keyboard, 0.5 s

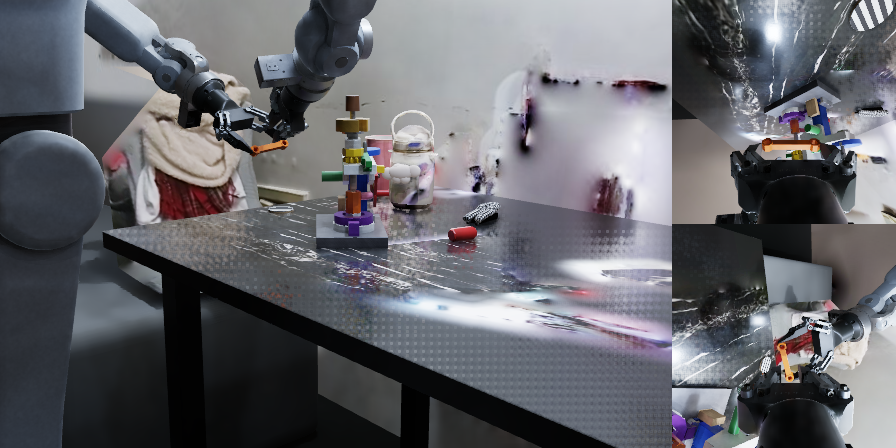R -110 126 1308, -35 51 79, -25 -86 44, 25. L -122 156 1350, 67 48 -57, 68 -8 73, 86. Camera 304, 0 22 98, 100 0 0

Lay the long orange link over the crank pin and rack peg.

R> d6 f4 w5 i6 q8 l7 L> x41
